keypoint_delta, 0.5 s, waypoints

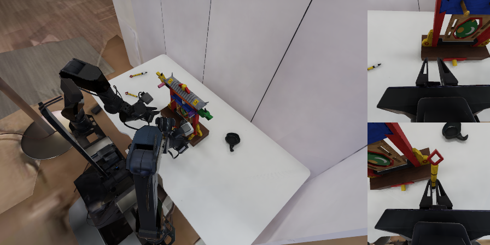R 16 796 451, 59 68 44, 50 12 -86, 11. L -141 788 619, 64 53 56, 66 0 -75, 25. Camera 900, 0 82 57, 100 0 0

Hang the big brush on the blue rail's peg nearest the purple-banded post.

R460520528529442523523437545 L501500500497501504503501497
